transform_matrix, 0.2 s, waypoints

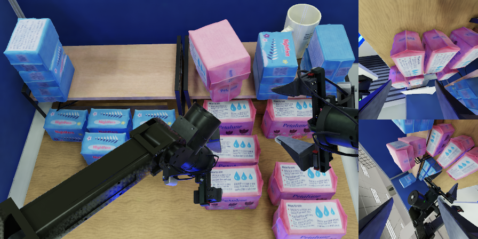R 338 -132 367, 53 66 -53, -58 -18 -80, 88. L 324 -36 164, 18 -44 -88, 98 3 19, 88. Camera 5 -5 859, 54 8 -83, 5 -100 -6
right matrix: 0.618 -0.576 0.534 0.338 -0.733 -0.178 0.656 -0.132 -0.283 -0.798 -0.533 0.367; gripper: 0.088
left matrix: 0.058 0.982 0.179 0.324 0.895 0.028 -0.444 -0.036 -0.442 0.186 -0.878 0.164; gripper: 0.088

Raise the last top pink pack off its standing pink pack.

right matrix: 0.615 -0.573 0.542 0.338 -0.737 -0.172 0.654 -0.132 -0.282 -0.801 -0.528 0.367; gripper: 0.089
left matrix: 0.146 0.853 0.501 0.358 0.920 0.069 -0.387 -0.027 -0.365 0.518 -0.774 0.195; gripper: 0.089
